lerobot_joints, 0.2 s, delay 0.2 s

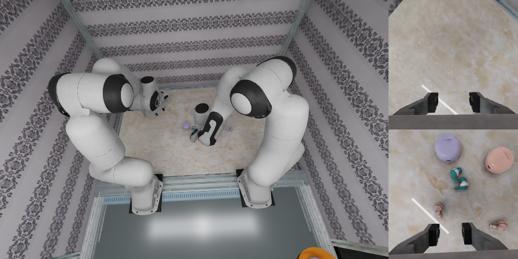R joints 34 18 5 -154 -15 172 54, 297 -35 56, 1 0 -100, 71 -70 1, 32. L joints -13 10 3 -146 -1 157 -4, 448 234 122, 0 0 -100, 65 -76 0, 47. Camera -191 -2 981, 49 1 -87, -5 -100 -5
{"right_j1.pos": 34.4, "right_j2.pos": 17.6, "right_j3.pos": 5.4, "right_j4.pos": -153.5, "right_j5.pos": -14.9, "right_j6.pos": 171.6, "right_j7.pos": 53.7, "right_grip.pos": 40, "left_j1.pos": -12.5, "left_j2.pos": 10.4, "left_j3.pos": 3.0, "left_j4.pos": -146.3, "left_j5.pos": -1.4, "left_j6.pos": 156.5, "left_j7.pos": -3.5, "left_grip.pos": 60}

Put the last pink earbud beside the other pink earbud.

{"right_j1.pos": 35.4, "right_j2.pos": 21.1, "right_j3.pos": 6.8, "right_j4.pos": -149.9, "right_j5.pos": -15.2, "right_j6.pos": 170.3, "right_j7.pos": 53.1, "right_grip.pos": 43, "left_j1.pos": -12.5, "left_j2.pos": 10.4, "left_j3.pos": 3.0, "left_j4.pos": -146.3, "left_j5.pos": -1.4, "left_j6.pos": 156.5, "left_j7.pos": -3.5, "left_grip.pos": 62}
